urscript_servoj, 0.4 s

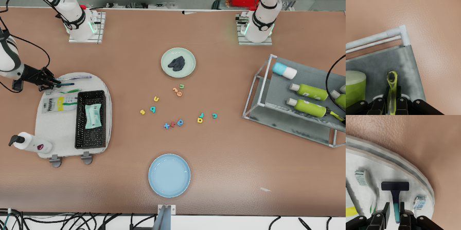R joints -11 11 -12 -145 41 130 26, 374 -584 51, -7 52 -85, -99 -12 0, 20. L joints 13 25 10 -95 -6 117 -30, 617 759 207, -1 -1 -100, 81 -59 0, 14. Camera 882 21 1035, -33 0 -95, 0 100 1
servoj([-0.1949, 0.1866, -0.2122, -2.5225, 0.7096, 2.2641, 0.4588]) # right
rq_move(197) # right
servoj([0.2324, 0.4297, 0.1705, -1.6611, -0.1033, 2.0425, -0.5152]) # left
rq_move(216) # left

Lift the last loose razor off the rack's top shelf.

servoj([-0.1725, 0.0653, -0.2115, -2.5508, 0.6478, 2.2160, 0.5645]) # right
rq_move(196) # right
servoj([0.2160, 0.3731, 0.1763, -1.5985, -0.0849, 1.9246, -0.5491]) # left
rq_move(254) # left
